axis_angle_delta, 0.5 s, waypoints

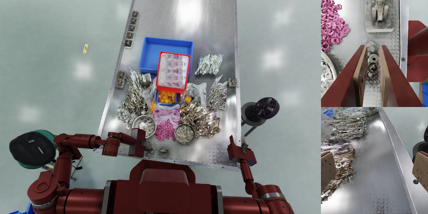R 330 -424 81, 91 -2 -41, -16 -93 -32, 74. L 264 91 93, 0 -49 -87, -100 2 -1, 9. Camera 79 4 1167, 37 3 -93, 5 -100 -1

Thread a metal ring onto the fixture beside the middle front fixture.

right position: 0.1 -0.1 0.3
left position: 0.0 -0.5 -1.2; rotation: 0.20 -0.41 -0.89 0.1; gripper: 0.1
